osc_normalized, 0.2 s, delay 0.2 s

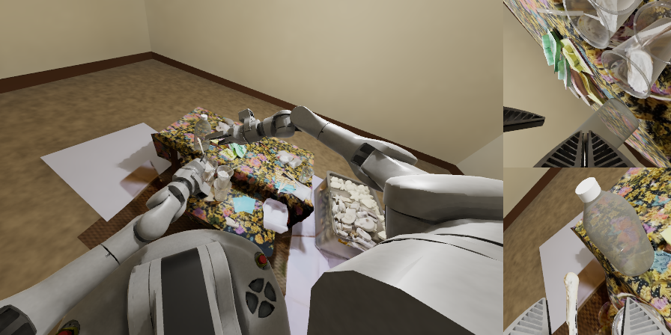R 658 -198 275, 55 57 -62, 21 -81 -55, 75. L 614 -146 220, 83 -48 -28, 15 68 -72, 2. Base. Head -26 48. Camera 45 -1 767, 59 -43 -68, -37 -90 24

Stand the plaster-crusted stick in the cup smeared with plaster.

[-0.059, -0.141, 0.005, -0.084, -0.107, -0.192, -0.27, -0.022, -0.016, 0.011, -0.111, 0.163, 0.061, 1.00, 0.000, 0.000, 0.000, 0.000, 0.000]
